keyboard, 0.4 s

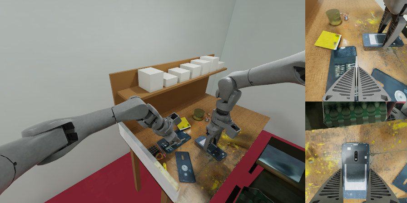R 339 583 494, 0 100 0, -86 0 -52, 75. L 154 564 517, 52 79 33, 51 2 -86, 4. Base. Camera 618, 0 50 87, 100 0 0

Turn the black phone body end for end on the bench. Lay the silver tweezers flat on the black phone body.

R> a2 f4 w1 q4 x40 L> d2 r1 x4
